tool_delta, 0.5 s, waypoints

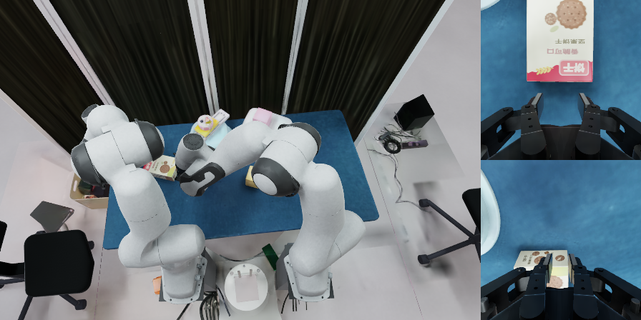R -289 1126 536, -34 94 9, -27 -1 -96, 22. L -500 1141 626, 23 97 -6, -24 -1 -97, 45. Camera 1219, -2 88 47, 100 2 0

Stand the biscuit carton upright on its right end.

R493497522501499501501 L498499504500500500500
